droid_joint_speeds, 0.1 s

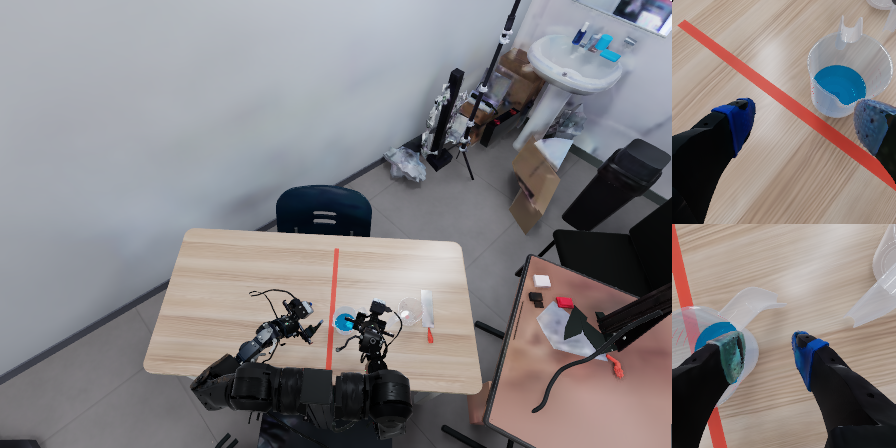R joints -9 8 -11 113 7 -30 -60, 289 -131 130, 62 -4 -78, -24 -96 -14, 29. L joints -4 -45 37 106 -32 -13 19, 282 51 162, 56 -65 -51, -78 -63 -5, 63. Camera -118 -34 1354, 54 3 -84, 6 -100 1

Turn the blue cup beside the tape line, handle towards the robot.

[0.14, 0.17, 0.12, -0.03, 0.03, 0.03, -0.11, 0.67, -0.08, 0.18, 0.12, 0.04, 0.06, 0.03, 0.18, 0.44]
